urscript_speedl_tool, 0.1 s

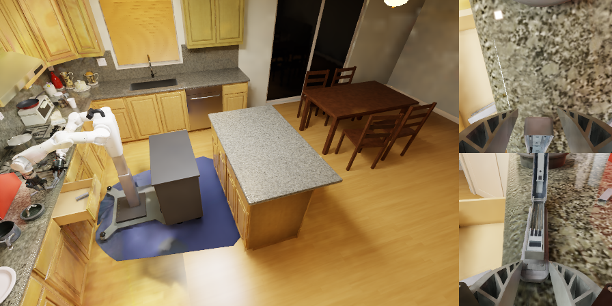R -1508 1436 1390, 13 50 -85, -99 1 -15, 27. L -1491 1371 1200, 0 100 -1, -99 0 -14, 38. Camera 1444, 0 64 77, 100 0 0

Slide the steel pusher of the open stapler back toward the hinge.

speedl(in_tool([0.000, 0.005, 0.001, 0.00, 0.00, 0.00]), a=5) # right
rq_move(255) # right
speedl(in_tool([-0.115, -0.006, 0.002, 0.01, 0.00, -0.03]), a=5) # left
rq_move(140) # left
